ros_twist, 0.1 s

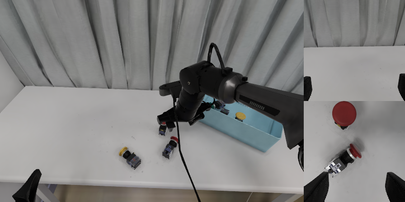R 384 -104 139, 22 2 -98, 33 -94 5, 65. L 183 283 198, 99 -4 -13, -4 -100 1, 101. Camera 10 -5 567, 75 -1 -66, 0 -100 2

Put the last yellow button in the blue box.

right_twist: {linear: {x: -0.097, y: 0.248, z: -0.062}, angular: {x: -0.02, y: 0.17, z: 0.89}}
right_gripper: {position: 0.066}
left_twist: {linear: {x: 0.000, y: 0.000, z: 0.000}, angular: {x: 0.00, y: 0.00, z: 0.00}}
left_gripper: {position: 0.101}
